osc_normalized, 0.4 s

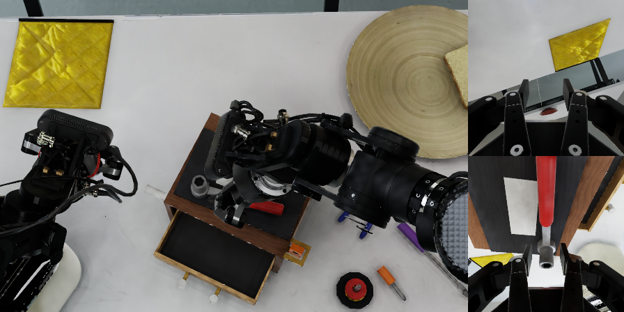R 403 15 181, 14 43 -89, -95 31 0, 39. L 482 214 200, 65 -1 -76, 28 94 22, 45. Camera 101 5 1175, 33 -1 -94, -3 -100 0

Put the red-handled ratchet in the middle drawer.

[0.000, 0.018, -0.073, 0.000, 0.000, 0.000, 0.12, 0.000, 0.000, 0.000, 0.000, 0.000, 0.000, -0.04]
